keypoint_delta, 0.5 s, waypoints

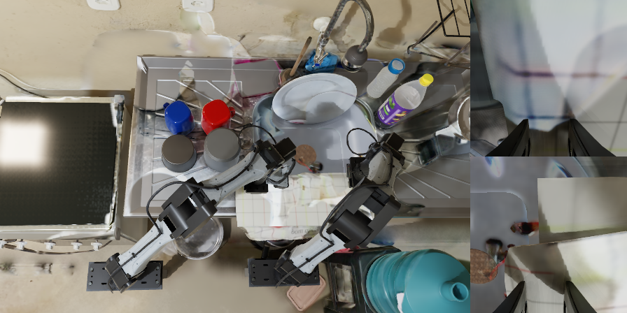R 449 1130 283, -1 100 0, 2 0 -100, 28. L 131 1128 268, -5 100 -4, 2 -4 -100, 28. Camera 1148, 7 95 30, 100 -7 0

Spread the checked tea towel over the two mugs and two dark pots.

R500501500500500486500500514 L502504504508502523508498492
